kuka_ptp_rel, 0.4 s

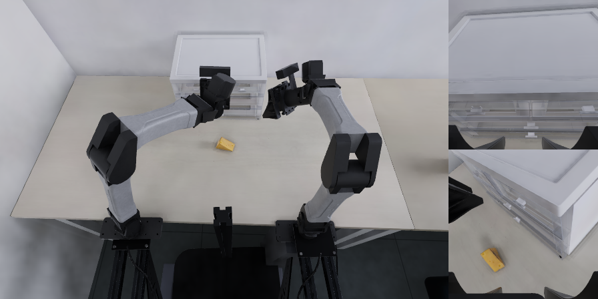R joints 1 97 81 -42 -43 -24, 377 -180 162, 37 69 -62, 69 -65 -32, 55. L joints -44 107 83 -12 -39 -22, 423 15 188, 88 2 -47, -1 -100 -5, 48. Camera -166 -37 876, 48 3 -87, 1 -100 -2

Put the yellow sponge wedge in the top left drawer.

R: PTP_REL {A1 6.07, A2 -2.04, A3 -12.26, A4 14.71, A5 -1.65, A6 -2.31}
R: GRIP(55.6)
L: PTP_REL {A1 6.43, A2 -6.26, A3 -8.64, A4 5.13, A5 5.73, A6 4.09}
L: GRIP(47.2)
